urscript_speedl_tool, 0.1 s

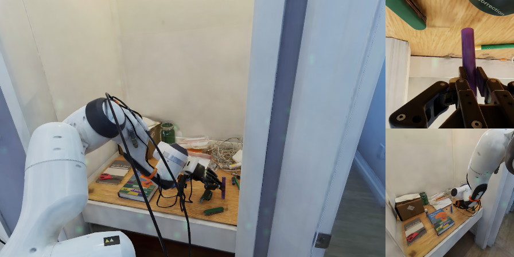R 116 683 842, 83 56 -7, 8 0 100, 17. Camera 765, -1 42 91, 100 2 0

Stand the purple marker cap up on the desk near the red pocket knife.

speedl(in_tool([0.018, -0.001, 0.012, 0.00, 0.00, 0.00]), a=5)
rq_move(254)
